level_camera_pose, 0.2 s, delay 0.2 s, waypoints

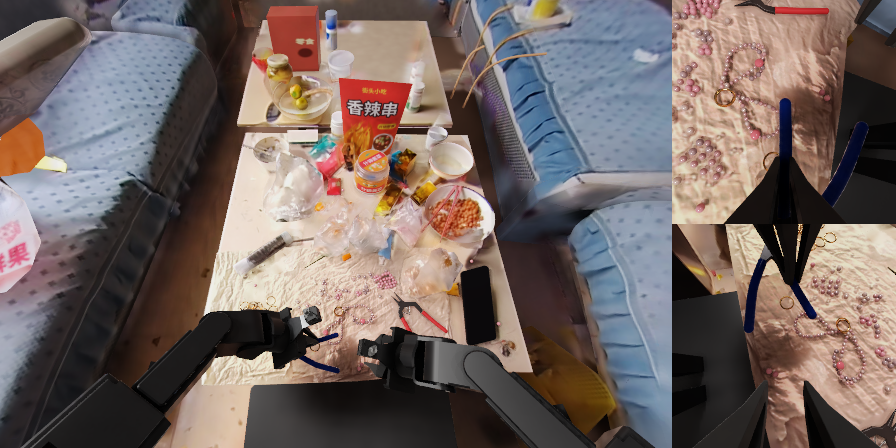R 63 655 72, -59 79 16, 20 -5 98, 27. L -60 691 106, 63 77 4, 27 -18 -95, 7. Base. Camera 771, -1 87 50, 100 1 0
R516664268441579516520495598027 L485673277563577504527482405007 B500500500

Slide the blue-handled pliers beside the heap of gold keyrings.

R516663268441579516521496598028 L472674273563577504527482405000 B499500501
